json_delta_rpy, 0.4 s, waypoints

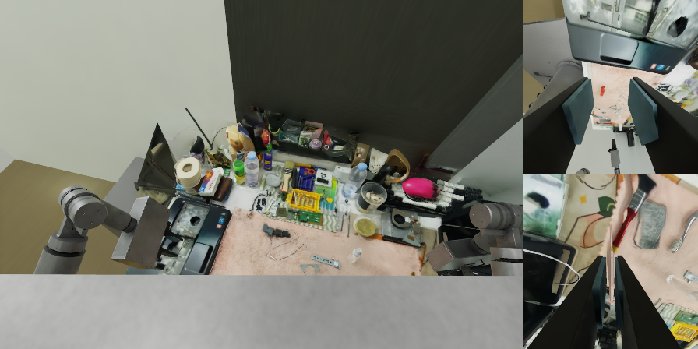R 245 -509 150, -10 1 -99, -13 99 2, 7. L 291 240 194, -3 -41 -91, 100 -9 0, 34. Base. Camera 72 1 875, 56 0 -83, 0 -100 1

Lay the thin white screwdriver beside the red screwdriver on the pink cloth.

{"right": {"position": {"x": 50.4, "y": 58.7, "z": -2.5}, "rotation": {"roll": 2.5, "pitch": -5.1, "yaw": 21.8}, "grip": 0.04}, "left": {"position": {"x": -0.3, "y": 0.3, "z": -0.3}, "rotation": {"roll": -0.1, "pitch": -0.1, "yaw": 0.2}, "grip": 0.41}, "base": {"forward": -0.3, "left": -0.1, "turn_left": 0.0}}
